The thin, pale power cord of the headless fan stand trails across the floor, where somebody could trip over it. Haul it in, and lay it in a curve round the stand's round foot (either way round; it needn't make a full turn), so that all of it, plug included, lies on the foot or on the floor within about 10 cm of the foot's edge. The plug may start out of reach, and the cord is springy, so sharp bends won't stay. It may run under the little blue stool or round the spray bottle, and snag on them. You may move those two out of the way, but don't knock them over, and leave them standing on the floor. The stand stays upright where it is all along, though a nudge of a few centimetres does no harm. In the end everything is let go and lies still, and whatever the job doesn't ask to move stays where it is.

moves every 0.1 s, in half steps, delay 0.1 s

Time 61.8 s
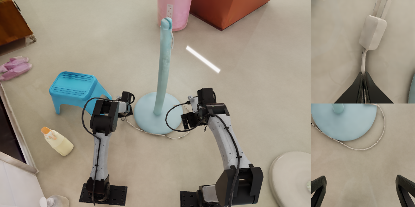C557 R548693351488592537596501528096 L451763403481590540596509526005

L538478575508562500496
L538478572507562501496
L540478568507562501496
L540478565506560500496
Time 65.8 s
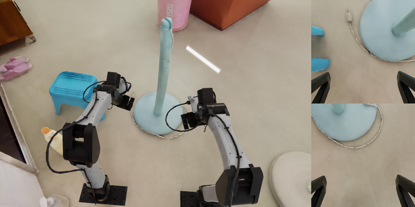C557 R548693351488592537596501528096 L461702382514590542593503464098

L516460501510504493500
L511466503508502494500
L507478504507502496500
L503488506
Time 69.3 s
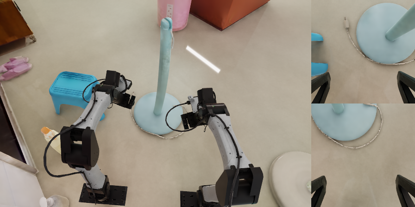C557 R548693351488592537596501528096 L464697382519587546593500462098

hold
hold
hold
hold
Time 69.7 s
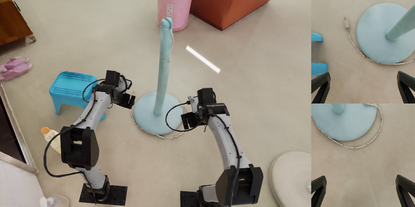C557 R548693351488592537596501528096 L464697382519587546593500462098

done
